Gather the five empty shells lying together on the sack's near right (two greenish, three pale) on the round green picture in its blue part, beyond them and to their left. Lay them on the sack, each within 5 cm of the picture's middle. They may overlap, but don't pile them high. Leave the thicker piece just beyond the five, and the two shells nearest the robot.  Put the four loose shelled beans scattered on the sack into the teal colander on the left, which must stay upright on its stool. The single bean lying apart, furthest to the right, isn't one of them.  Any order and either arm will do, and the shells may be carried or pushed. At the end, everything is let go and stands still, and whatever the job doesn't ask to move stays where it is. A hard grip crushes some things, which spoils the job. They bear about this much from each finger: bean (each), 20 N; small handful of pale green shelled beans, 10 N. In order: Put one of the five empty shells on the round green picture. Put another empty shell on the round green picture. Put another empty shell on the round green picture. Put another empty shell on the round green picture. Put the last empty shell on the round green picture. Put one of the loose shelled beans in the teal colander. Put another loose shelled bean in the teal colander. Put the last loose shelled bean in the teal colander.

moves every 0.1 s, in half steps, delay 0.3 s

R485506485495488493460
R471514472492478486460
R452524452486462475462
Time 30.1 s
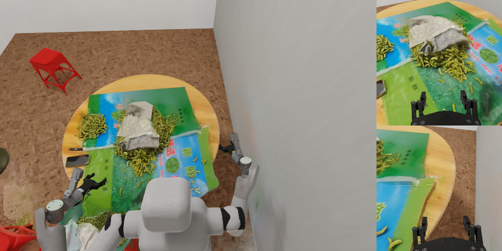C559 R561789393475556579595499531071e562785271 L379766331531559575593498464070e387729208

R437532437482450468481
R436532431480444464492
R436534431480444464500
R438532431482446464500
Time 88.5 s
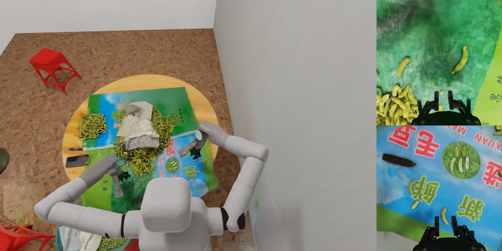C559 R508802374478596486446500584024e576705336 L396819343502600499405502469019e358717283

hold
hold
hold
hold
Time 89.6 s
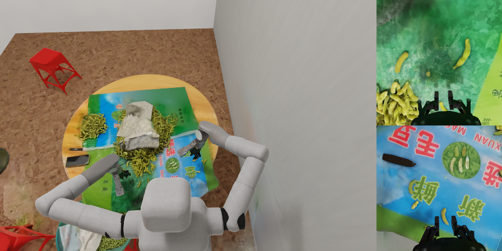C559 R508802374478596486446500584024e576705336 L396819345500600501405501470019e359715287

L524510480
L510506490e504492511
L501502496e503492507
hold
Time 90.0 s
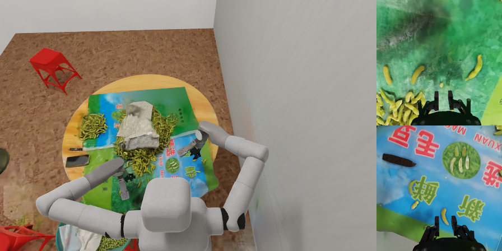C559 R508802374478596486446500584024e576705336 L405819340501600502405501470019e359715287

hold
hold
hold
hold
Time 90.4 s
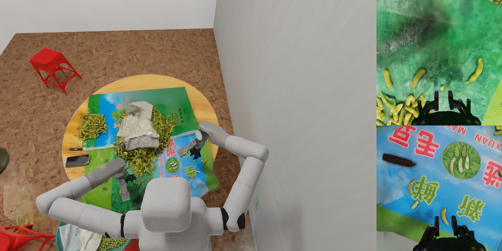C559 R508802374478596486446500584024e576705336 L405819339500600501405501470019e360714288

L502504500
L502506500
L500508500
L500510500
L500508500
L500508500
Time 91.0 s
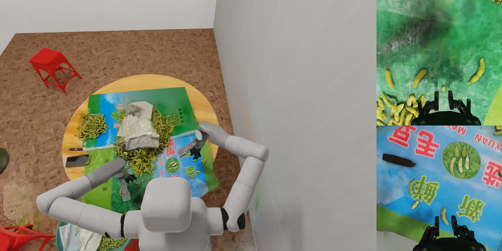C559 R508802374478596486446500584024e576705336 L406820339501600501405501470019e360714288

L498508500
L498510500
L498508500
L498508500
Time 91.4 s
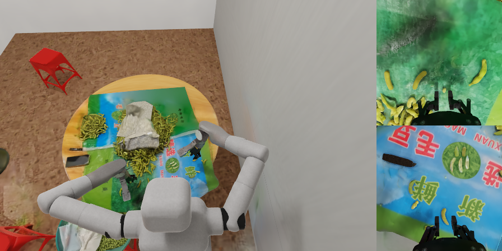C559 R508802374478596486446500584024e576705336 L406821339501600501405501470019e360714289

L498508500e504492511
L498508500e506492513
L497506504
L497506504
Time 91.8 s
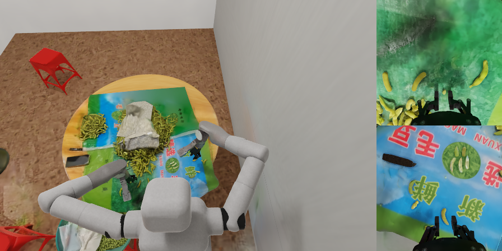C559 R508802374478596486446500584024e576705336 L406823339501600501405501470019e361714290

L498506502
L498508500
L498510500
L498510500
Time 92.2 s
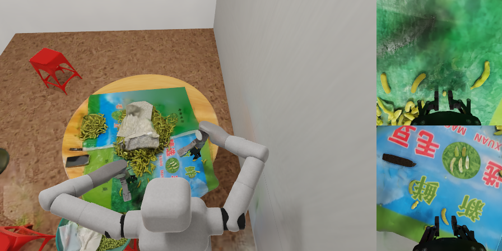C559 R508802374478596486446500584024e576705336 L406824339501600501405501470019e361713291

L498508500
L500500500
hold
L500498500
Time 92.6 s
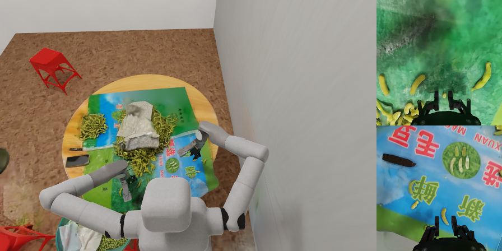C559 R508802374478596486446500584024e576705336 L406825339501600501405501470019e361713292

L498498500
hold
L498500500500500500489
L498504500500500500489
L498504500500500500492
hold
L500480500
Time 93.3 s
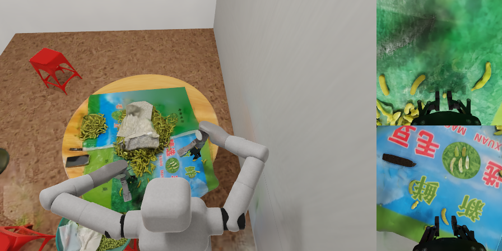C559 R508802374478596486446500584024e576705336 L406825339501600501405501470012e361713292

L500456500
L502464502
L501486506
hold
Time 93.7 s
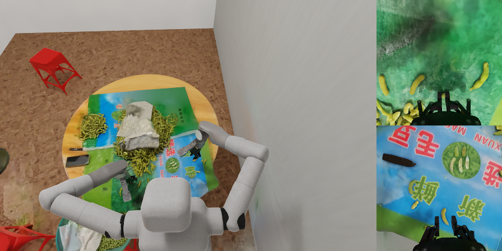C559 R508802374478596486446500584024e576705336 L406823339500600500405500470007e361713291

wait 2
L493480482
L484460464
L474462432491478492500
L464472408483454485500
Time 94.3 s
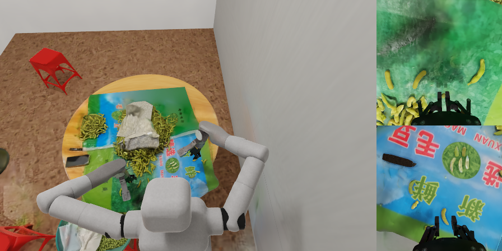C559 R508802374478596486446500584024e576705336 L406820338500600501405501470007e360713286

L461488395479442482500
L462496397477438479500
L463500395477438479500
L450504389475438483500
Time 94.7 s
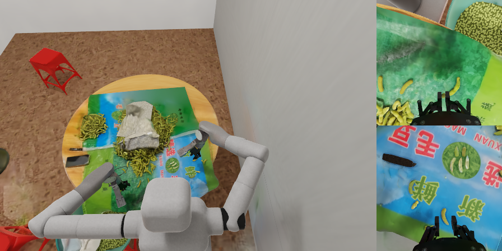C559 R508802374478596486446500584024e576705336 L399813322506599492413501451007e357721265

L446508374479438484500
L443508371486438485500
L445508370491438484500
L445510370493438484500
